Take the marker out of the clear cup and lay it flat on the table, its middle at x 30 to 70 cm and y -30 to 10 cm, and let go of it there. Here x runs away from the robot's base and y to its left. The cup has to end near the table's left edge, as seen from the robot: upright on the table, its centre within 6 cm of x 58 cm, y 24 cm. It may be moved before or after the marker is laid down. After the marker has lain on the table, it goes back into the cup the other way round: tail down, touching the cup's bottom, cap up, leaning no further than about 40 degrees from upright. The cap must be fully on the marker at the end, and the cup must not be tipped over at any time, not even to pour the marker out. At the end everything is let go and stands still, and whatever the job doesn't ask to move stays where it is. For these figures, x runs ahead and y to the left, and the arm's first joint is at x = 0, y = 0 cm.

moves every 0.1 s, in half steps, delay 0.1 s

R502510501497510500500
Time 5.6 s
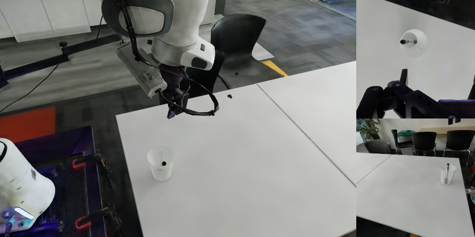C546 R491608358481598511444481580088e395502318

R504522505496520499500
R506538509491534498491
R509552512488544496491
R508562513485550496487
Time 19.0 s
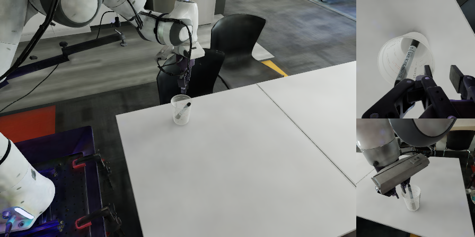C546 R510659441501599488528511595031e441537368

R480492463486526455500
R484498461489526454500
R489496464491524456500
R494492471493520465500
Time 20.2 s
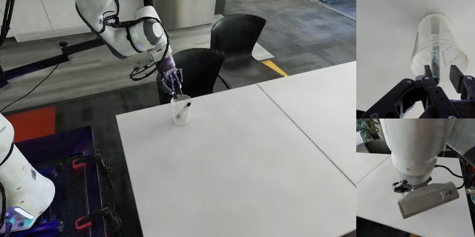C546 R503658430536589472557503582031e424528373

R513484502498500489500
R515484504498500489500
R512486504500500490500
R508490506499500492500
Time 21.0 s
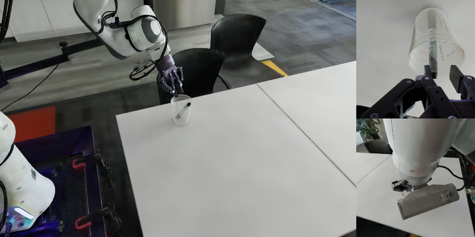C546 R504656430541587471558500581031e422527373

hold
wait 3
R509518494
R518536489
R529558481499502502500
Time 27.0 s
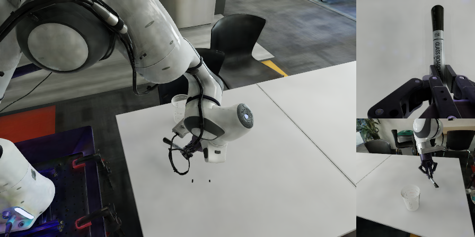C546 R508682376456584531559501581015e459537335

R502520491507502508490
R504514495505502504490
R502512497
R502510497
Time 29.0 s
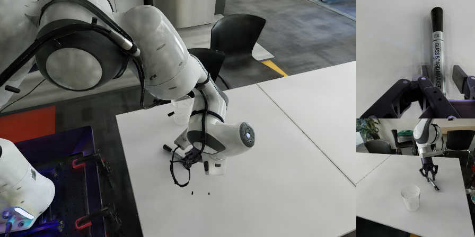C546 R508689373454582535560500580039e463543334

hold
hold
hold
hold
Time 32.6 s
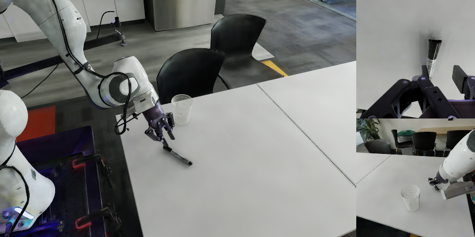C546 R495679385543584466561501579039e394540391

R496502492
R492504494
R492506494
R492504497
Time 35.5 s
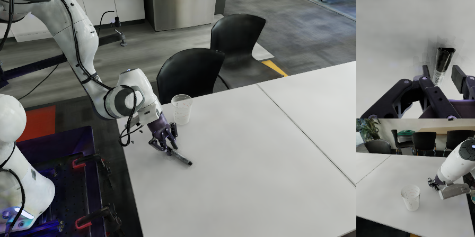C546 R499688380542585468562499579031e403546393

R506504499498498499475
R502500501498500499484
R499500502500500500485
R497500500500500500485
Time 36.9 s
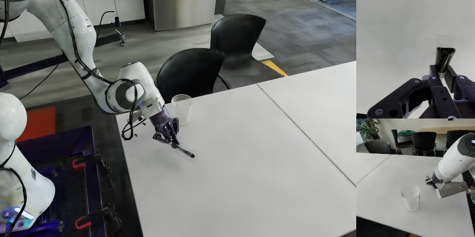C546 R501683384545584468560499580016e400545393

R465374608520502530490
R466378607520502530490
R468382603519502531490
R469384602519502531490
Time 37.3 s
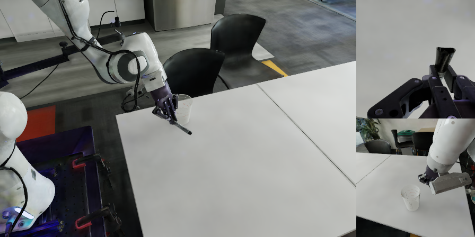C546 R498666404534591476560499580016e400529382

R478400593519502531490
R487416585522502531490
R494432575522502531490
R500454547515502524490
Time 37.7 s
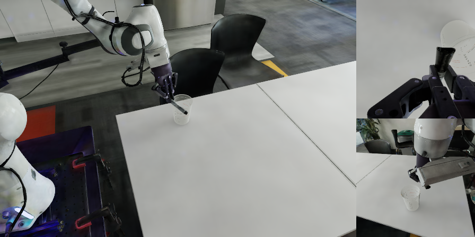C546 R495653420522596485560499580016e403522374

R503462540513502522490
R503470537513500522490
R503472540513500522490
R507472535512500521490
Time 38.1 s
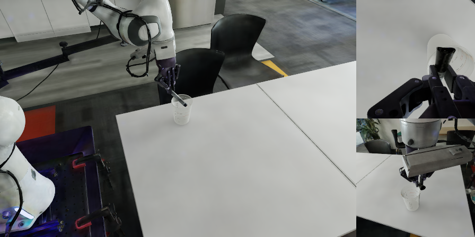C546 R496649427513599491560499580016e407521372

R508474526510502517490
R507478520506502515490
R506484515506502512490
R506486515506502512490
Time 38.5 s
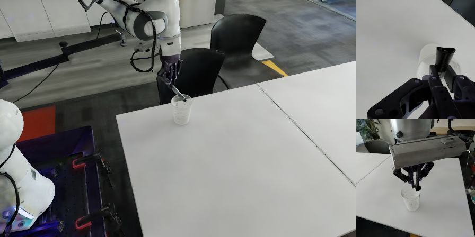C546 R496646432505600498559499580016e411521371

R508488513504502511490
R510490513504502511490
R511490508503502510490
R510490503501502508490
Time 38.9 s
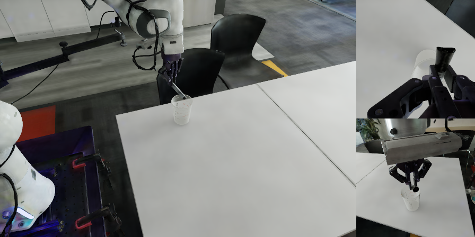C546 R496646436501600501559499581016e413522371

R510492497
R508492493
R506492492
R506492492
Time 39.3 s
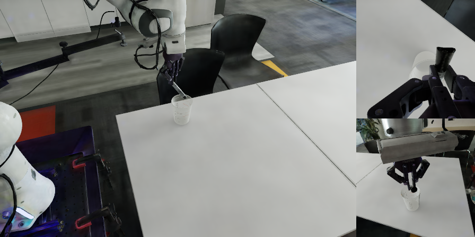C546 R496645437499600502559499581016e414523372

R505492494
R504494495
R501496496
hold
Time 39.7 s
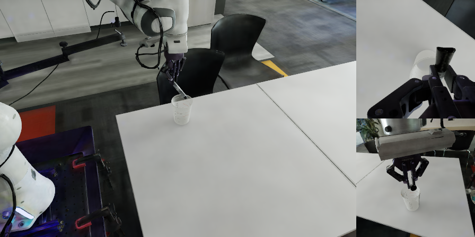C546 R497645436497600502560500580016e415523372

hold
hold
hold
hold
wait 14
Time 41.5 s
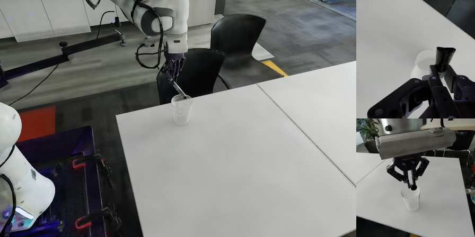C546 R497644436497600502560501580016e415523371

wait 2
R503508500506500505490
R507518498509500512490
R514530495519500521490
R519542494525500531490
R526552492530500537490
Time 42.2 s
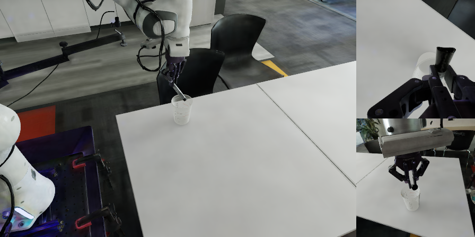C546 R497646434491599505560501580016e418523370

R532558497531500538490
R536572505530500537490
R537580510529498534490
R529570519522498524490
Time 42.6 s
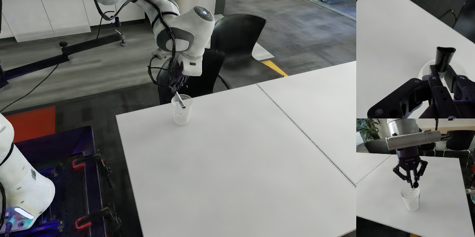C546 R500652429473594519560501580016e428526368

R525570521515498516490
R518562526512498511490
R514556528510500510490
R515548524510500507490
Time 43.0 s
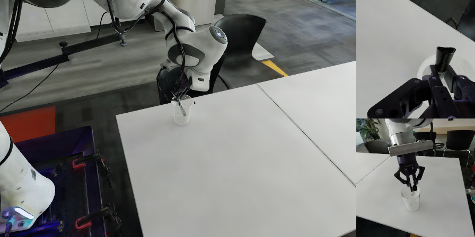C546 R502660429465591524560501580016e436533369

R516544519508500506490
R518540516508500506490
R515538516508502506490
R515538516508502506490
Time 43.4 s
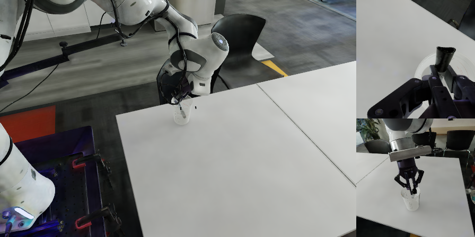C546 R502664429463590525559502580016e438536370

R514538515506502505490
R514540515506500505490
R514534515506500505490
R512528517508502503490
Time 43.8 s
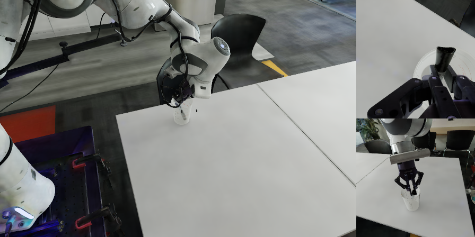C546 R503667429462589526559502580016e440538371

R511522516508502503490
R511520516506502502490
R511518516506502502490
R509518514506502502490
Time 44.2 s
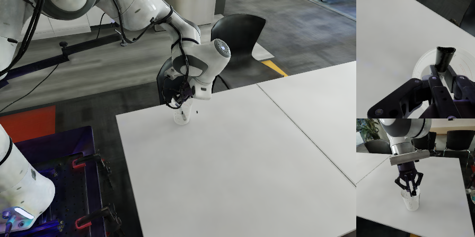C546 R503668429462589526560501580016e440539371

R509518512
R507516508503500502514
R505510504502500501513
R502502504500500500513
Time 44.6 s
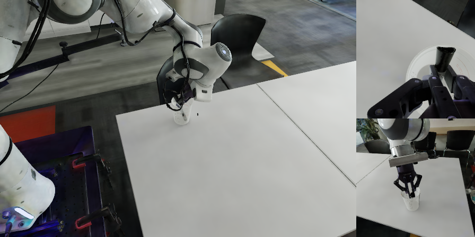C546 R504670431462588529560500580020e442541372

hold
R497494500
R497494498
R495496496
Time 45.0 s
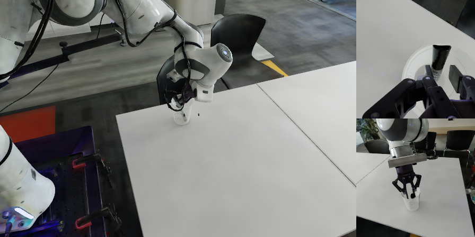C546 R505671431462588529560500580029e442542372

R495496496
R495496496
R495496496
R495496496
R495496496
R495496496
R495496496
R495498496
R497498498
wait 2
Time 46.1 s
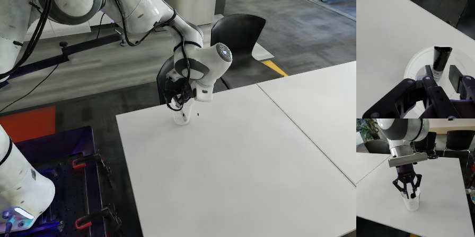C546 R504670431461588529560500580029e442541372

hold
R502502497
R502502497
R504502498
R504502498
R504502498
hold
R513476492
R525452483
R535414476
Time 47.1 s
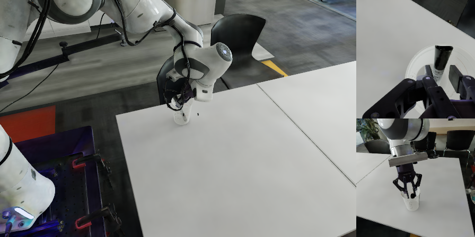C546 R505669430462588529560500580029e441540371

R540384470
R536380475
R529386481
R516426489
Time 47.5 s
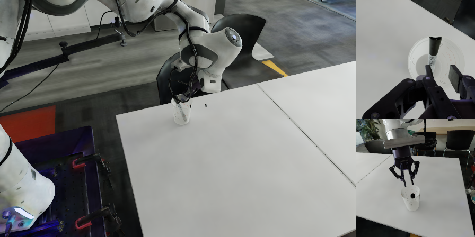C546 R511655426463589528560500580029e440535368

R506464495
R501492498
R500506500
R500506500
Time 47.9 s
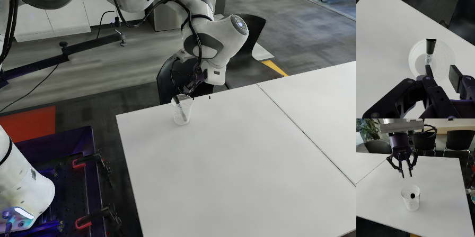C546 R512647425464589529561499579029e439531365

R502506501
R505506504
R506504505
R506500505
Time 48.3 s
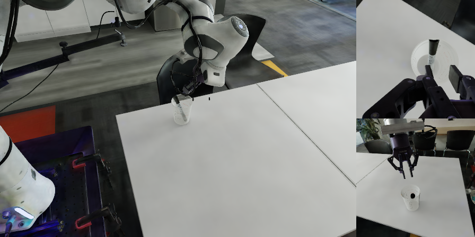C546 R511648425462588528560500580029e439532365

R506500505
R503498502
hold
hold
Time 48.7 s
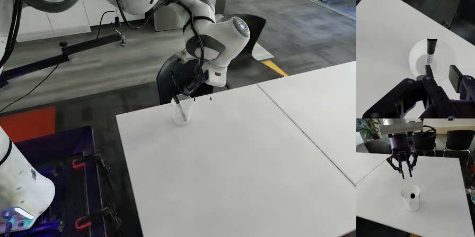C546 R512648425462588529560500580029e440533365

hold
hold
hold
hold
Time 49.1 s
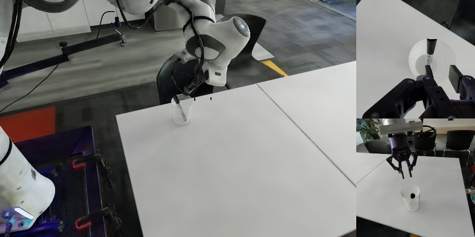C546 R512648425462588529560500580029e440533365

hold
hold
hold
hold
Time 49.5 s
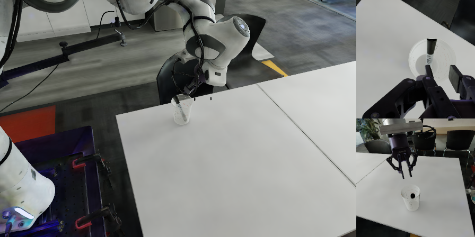C546 R512648425462588529560500580029e440533365

hold
hold
hold
hold
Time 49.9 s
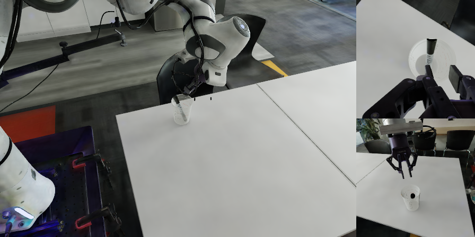C546 R512648425462588529560500580029e440533365

done
